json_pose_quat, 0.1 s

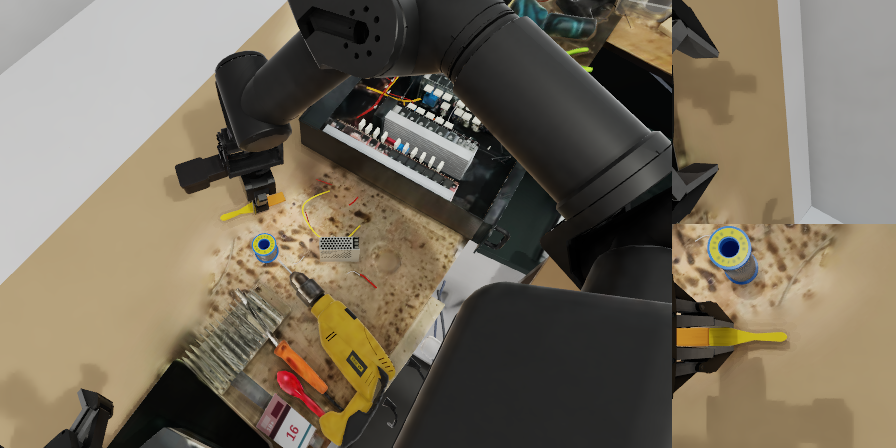R 511 -237 29, 5 9 -99, 82 -57 -1, 22. L 464 220 199, 81 -13 -57, -14 -99 2, 107. Camera 152 30 819, 23 -36 -91, -84 -55 0
{"right": {"position": [0.511, -0.237, 0.029], "rotation": [0.027, -0.884, -0.465, -0.044], "gripper": 0.022}, "left": {"position": [0.464, 0.220, 0.199], "rotation": [0.041, 0.885, -0.060, 0.460], "gripper": 0.107}}

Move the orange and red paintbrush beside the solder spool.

{"right": {"position": [0.523, -0.214, 0.037], "rotation": [0.033, -0.818, -0.573, -0.041], "gripper": 0.000}}
